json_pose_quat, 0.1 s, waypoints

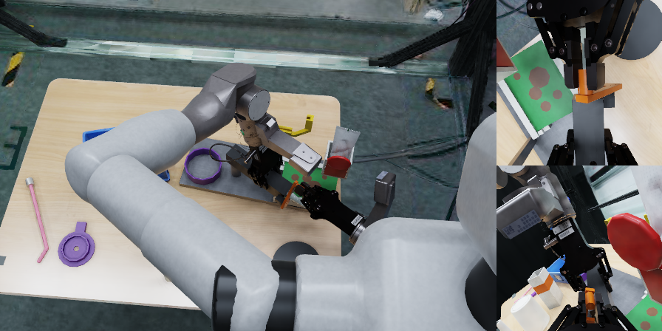R 351 154 152, 57 82 0, 72 -49 -49, 11. L 394 221 107, -14 -21 -97, -82 57 -1, 35. Camera -147 225 1115, 49 4 -87, 8 -100 0
{"right": {"position": [0.351, 0.154, 0.152], "rotation": [0.478, -0.687, -0.160, -0.524], "gripper": 0.011}, "left": {"position": [0.394, 0.221, 0.107], "rotation": [0.111, 0.457, -0.880, 0.063], "gripper": 0.035}}

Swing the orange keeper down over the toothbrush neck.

{"right": {"position": [0.357, 0.149, 0.145], "rotation": [0.517, -0.699, -0.105, -0.482], "gripper": 0.000}, "left": {"position": [0.391, 0.220, 0.106], "rotation": [0.114, 0.454, -0.882, 0.064], "gripper": 0.029}}
